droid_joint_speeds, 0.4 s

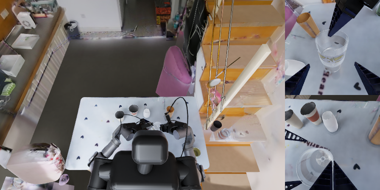R joints -9 -21 2 -121 -42 77 -91, 403 -136 155, 54 47 -69, 42 -87 -26, 4. L joints -22 23 -29 -111 42 61 125, 376 -53 151, 35 -70 -62, -94 -28 -20, 103. Camera -125 -9 1427, 54 2 -84, 0 -100 -2

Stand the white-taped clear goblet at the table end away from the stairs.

[0.00, -0.01, 0.00, 0.00, -0.01, 0.00, 0.00, 1.00, -0.05, -0.12, -0.07, 0.22, -0.08, -0.13, 0.06, 0.00]
